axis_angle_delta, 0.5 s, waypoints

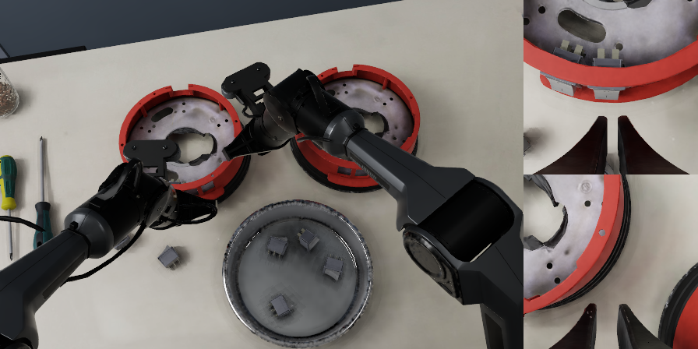R 439 -27 89, 27 25 -93, 45 -89 -10, 13. L 341 127 77, 33 -6 -94, -13 -99 2, 8. Camera 14 -12 852, 43 -1 -90, -12 -99 -4

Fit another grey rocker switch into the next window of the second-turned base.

right position: -12.9 -6.5 2.0; rotation: -0.02 0.40 -0.92 32.4; gripper: 3.4
left position: -5.5 -8.4 8.5; rotation: -0.95 0.01 0.31 32.8; gripper: 3.9
